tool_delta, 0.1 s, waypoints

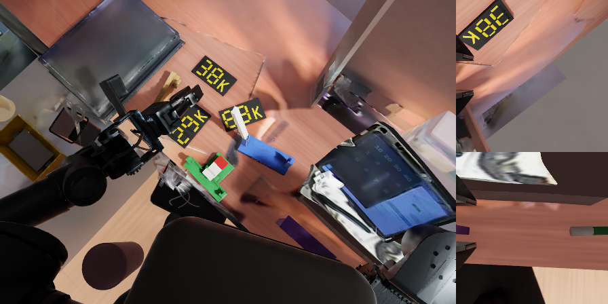R 269 705 -126, 16 99 -3, -64 8 -76, 41. L -82 705 281, 63 32 71, 63 -74 -23, 33. Camera 853, 0 98 20, 100 0 0

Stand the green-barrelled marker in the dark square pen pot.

R607512588505539497499 L466526444469509581501
